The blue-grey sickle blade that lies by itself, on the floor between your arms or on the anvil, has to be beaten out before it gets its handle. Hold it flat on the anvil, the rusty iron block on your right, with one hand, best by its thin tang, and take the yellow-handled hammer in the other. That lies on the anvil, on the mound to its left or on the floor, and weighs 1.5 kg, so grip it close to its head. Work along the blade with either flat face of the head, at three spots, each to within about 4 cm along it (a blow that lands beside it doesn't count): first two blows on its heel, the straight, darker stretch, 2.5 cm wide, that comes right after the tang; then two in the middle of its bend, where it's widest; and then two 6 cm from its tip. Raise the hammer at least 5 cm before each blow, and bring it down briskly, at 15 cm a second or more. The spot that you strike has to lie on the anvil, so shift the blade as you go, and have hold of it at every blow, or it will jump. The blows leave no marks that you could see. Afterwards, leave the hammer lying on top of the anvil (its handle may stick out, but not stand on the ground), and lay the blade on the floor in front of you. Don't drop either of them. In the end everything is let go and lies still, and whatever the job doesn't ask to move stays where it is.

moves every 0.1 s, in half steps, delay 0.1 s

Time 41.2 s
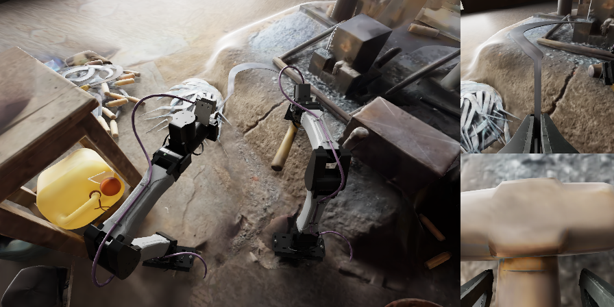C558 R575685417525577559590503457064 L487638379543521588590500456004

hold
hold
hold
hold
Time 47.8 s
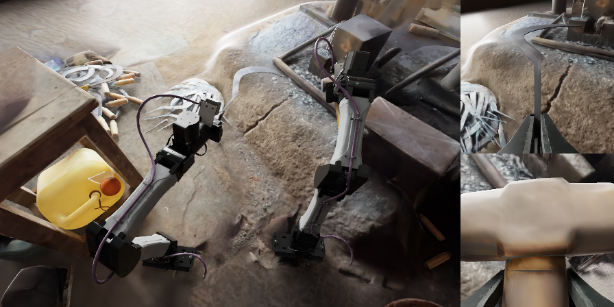C558 R598640408529566569595470489040 L490639379546521586588500453004

R470368562566480497490 L498490500
R470370564567480499490 L498490500
R488346553571474486490 L526490500502504498497
R496352551568476485490 L526492500
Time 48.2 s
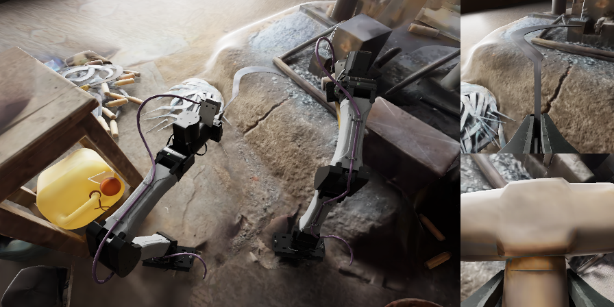C558 R597639408527564572595471490040 L490638379546521586588500453004

R499364553564480485490 L520492501
R507374554560484484490 L514486500
R518376550557482476490 L537478494504506497497
R529372542558478470490 L565478491505512495497
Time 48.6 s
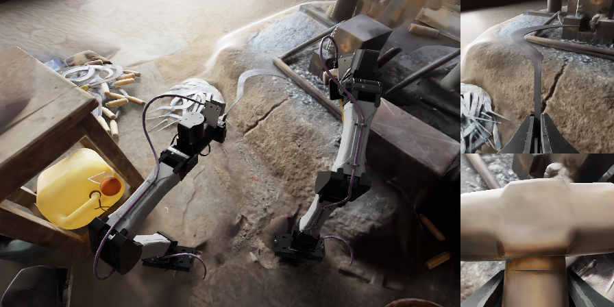C558 R597631406524558578595469494040 L494640379548522585587500451004

R532362537559474464490 L586478490505516495497
R533350529562472459490 L587482488505518495497
R518352538563474465490 L556480493503510495497
R502360546562476472490 L524476496503504495497
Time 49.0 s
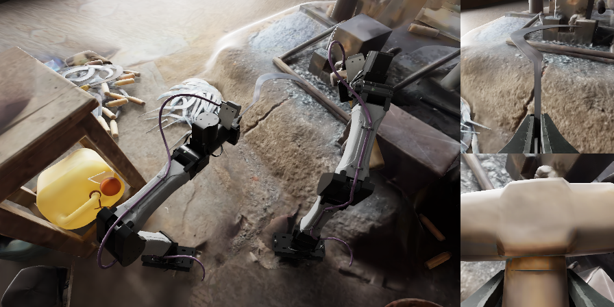C558 R603629403525554580592460498040 L508641377557522580581500442004

R497360545562472470490 L532472495505504493497
R505358542561468464490 L555472489505508493497
R512356535560464458490 L579478485505512493497
R525352526561466453490 L590482479503516495497
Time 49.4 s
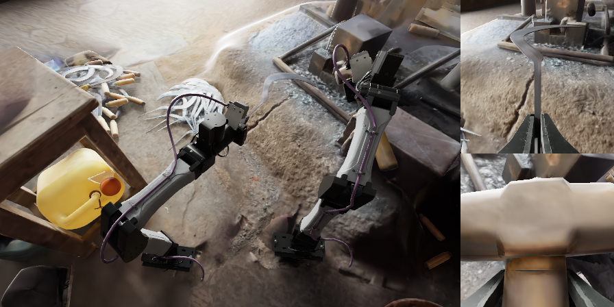C558 R605624401523549584588453503040 L515640375560520578579500439004

R528348520563466451490 L588486479503516495497
R513356528562468457490 L553482489503508495497
R503358530562464455490 L553478489503508493497
R499360531559460452490 L561476488503508493497
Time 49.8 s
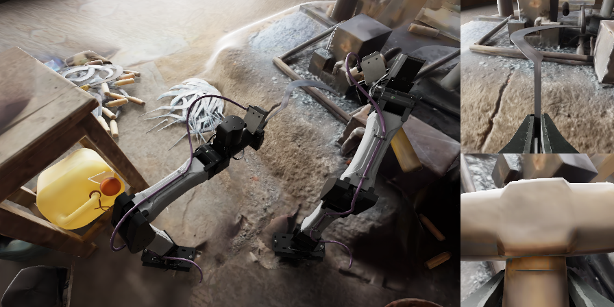C558 R612620397524544586583444505040 L528641372567520571573500431004

R500362526558456448490 L579476485505512493497
R506366521558454446490 L588482479505514495497
R512368514557456442490 L588486478505514495497
R512370510555456440490 L586486480505514495497
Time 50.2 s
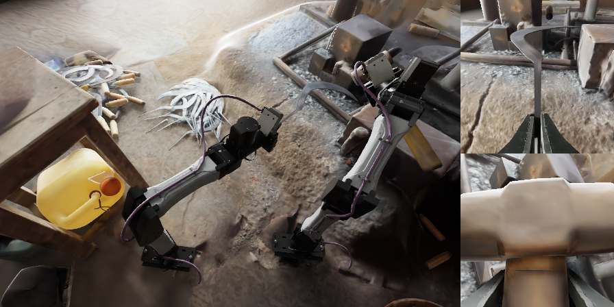C558 R616616395520537591575434511040 L541641369573519566567500426004

R508378511553456441490 L586482482505514495497
R502386512551452441490 L586480482507514493497
R498396512549450441490 L586480480507514493497
R496406511547450442490 L585482476509514490497
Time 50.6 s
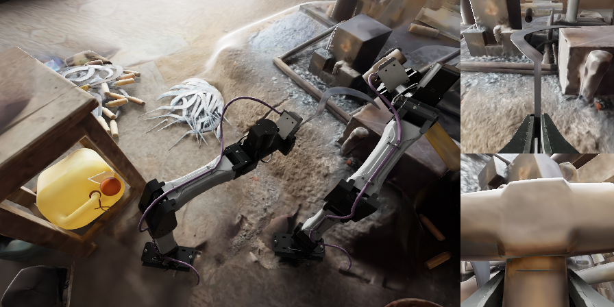C558 R623613391517530594563424512040 L556641366578517560561500421004

R498416511544450444490 L585484472509514490497
R497424509542450445490 L584484470509516490497
R501432504540450445490 L586484468508516489497
R507446503537448443490 L586484466508518489497
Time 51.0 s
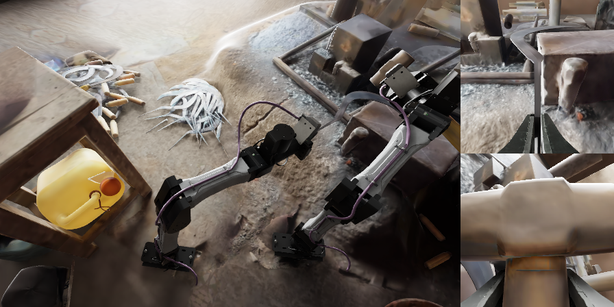C558 R628611388511522597551415514040 L570642361583513554554500416004

R505458505534452450490 L574484468508516489497
R511476502530450450490 L558486470509514490497
R514490502528450451490 L541484477507510493497
R513496504525452455490 L530482483507506493497
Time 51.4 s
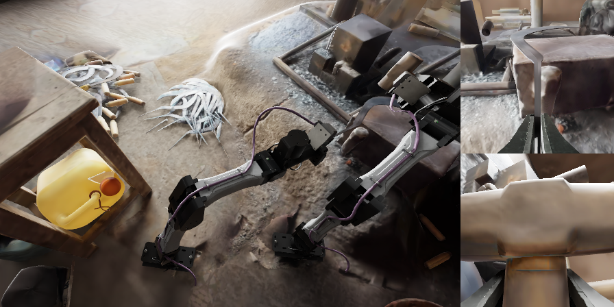C558 R632609384505514599535407512040 L581643356588509548548499412004

R513502504522454460490 L519480491505504495497
R513510508520456464490 L509480494505502495497
R514520510517458471490 L506484497
R516530514512462476490 L504486497
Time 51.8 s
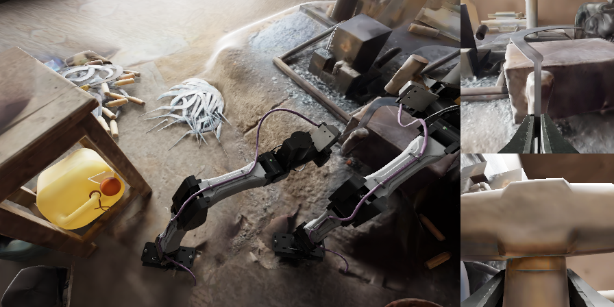C558 R634607380497507600518402508040 L584642355588507546546499411004

R521536515509466482490 L506488497
R523536516508472487490 L506490497
R525540514506474489490 L504490497
R528542512505474491490 L504496497
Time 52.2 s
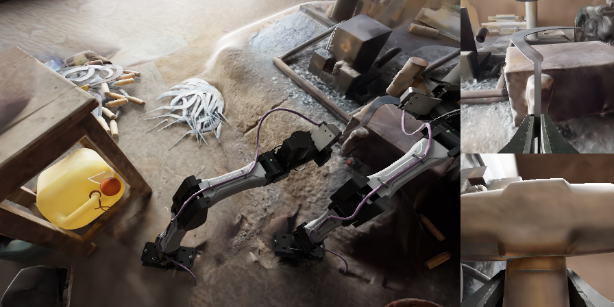C558 R635607379490504599507400505040 L584641355589505546546500411004

R530546509505474491490
R529546514503476495490
R527546516502480500490
R526548520500482502490
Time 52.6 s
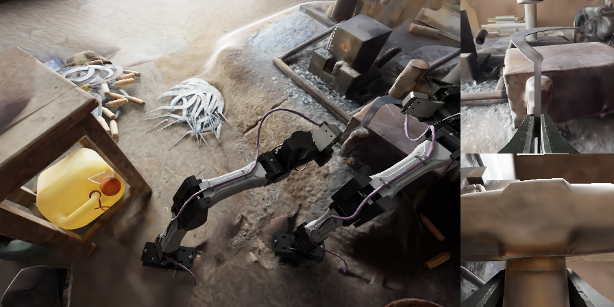C558 R635606377486502599500400502040 L584641355589505546546501411004

R526548520499482504490
R528550520497484507490
R528550522497486509490
R530546519495488509490
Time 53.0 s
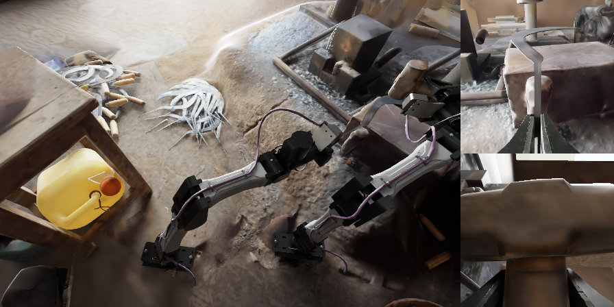C558 R635606377483501599498400501040 L584641355589505546546501411004

R525538514495494509490
R515524508497498509490
R502504500
R491488495
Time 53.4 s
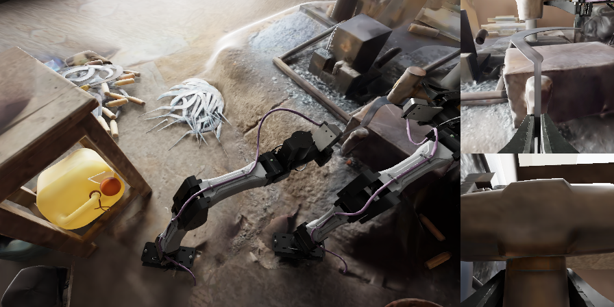C558 R640614380479503598503400503040 L584641355589505546546501411004

R487482496
R487484496
R487486496
R487486496
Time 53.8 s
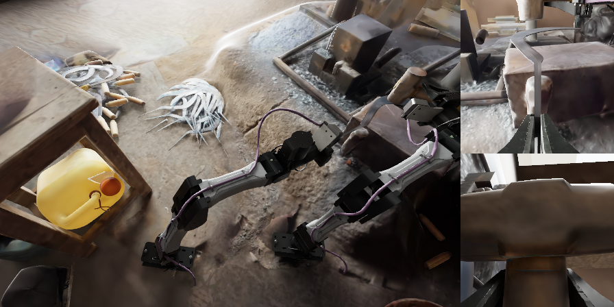C558 R640614380480502598503400503040 L584641355589505546546501411004

R487486496
R489486496
R489488496
R489488498
R489484496 L515506508500502502497
R491482495 L533514513498502502497
R493484495502500500490 L546524519497502507497
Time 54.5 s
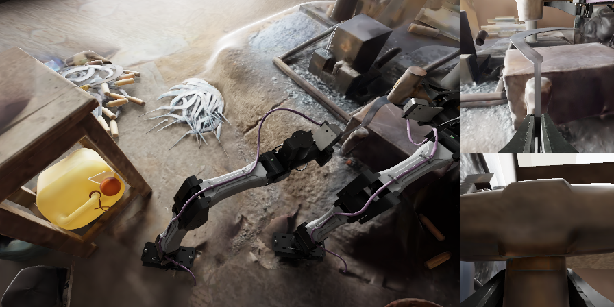C558 R639614380479502598503400503040 L585641355589505546546501411004

R495488497 L544540519496500511497
R498490498 L539550516494500513497
R500492500 L528548510494500515497
R502496500 L521544507494500513497
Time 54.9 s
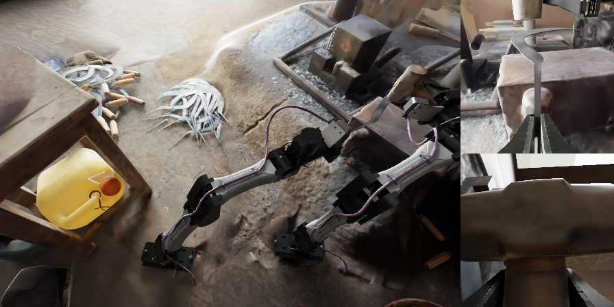C558 R638612380478502598503400502040 L593641359589503545545501411004

R504496501 L517536505494500513497
R504496501 L513532506496500511497
R504496501 L513532504496500511497
R504496501 L513536504496500511497
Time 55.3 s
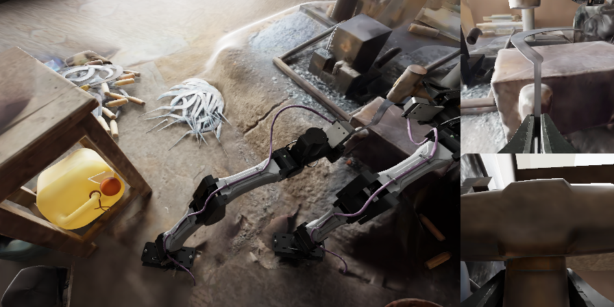C558 R638612379478501598503400502040 L596644360589505545545501411004

R504496501 L511538504496500511497
R504500501 L509538503496500511497
R506502501 L504534501496500511497
R504504501 L502526500498500511497
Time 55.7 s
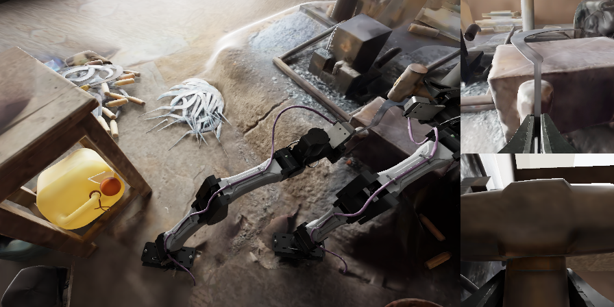C558 R638611379478501598502400502040 L597646360589507545545501411004

R504506501 L502520500497500509497
R502504502 L502518498497500507497
R502504502 L502518500497500507497
R502504502 L502520500497500507497
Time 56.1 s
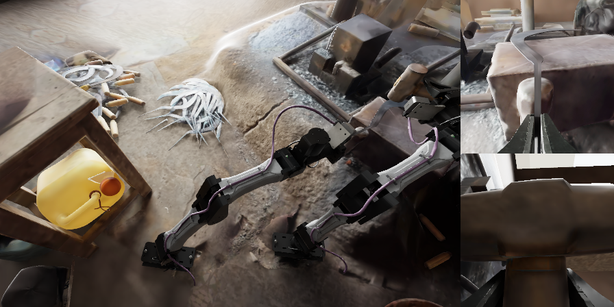C558 R638611379478501598502400502040 L597647360589508545545501411004

R504504501 L500518500499500506497
R504504501 L500512500
R504504501 L500508500
R502504502 L500508500
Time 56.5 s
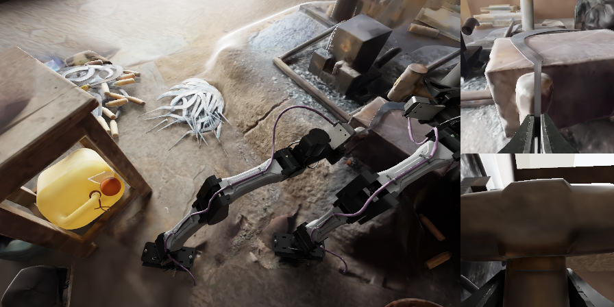C558 R638611379478501598502400502040 L597648360589510545545501411004

R502504502 L500508500
R502504502 L500508500
R502504502 L500508500
R502504502 L500508500
R502504500 L500506500
R502504500 L500508500
R502504500 L500506500
R502504502 L500506500
R498534500501498504490 L500506500
R494564499503496504490 L500506500
R494562499 L500506500
R493564497 L500506500
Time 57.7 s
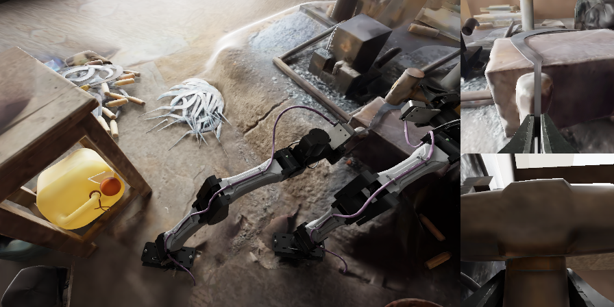C558 R638614379478501598503400501040 L597648360589510545545502411004

R491554495505498493490 L500506500
R487562494506498489490 L500506500
R485548492505498491490 L500506500
R487548492505498491490 L500506500
